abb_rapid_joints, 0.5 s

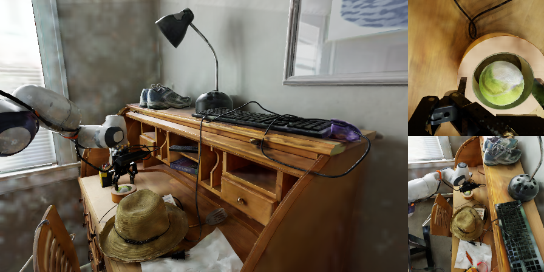R joints 4 62 24 -59 -29 120 -62, 747 234 59, 5 -3 -100, -100 -2 -5, 76. Camera 246 -654 524, 76 61 -22, 63 -78 0
MoveAbsJ [3.8,62.5,24.5,-59.2,-29.0,120.5,-62.1], vmax, fine, tool0;
g_MoveTo 76.0;

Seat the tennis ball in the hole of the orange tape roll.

MoveAbsJ [0.4,49.4,26.9,-69.6,-26.5,117.0,-61.8], vmax, fine, tool0;
g_MoveTo 75.7;
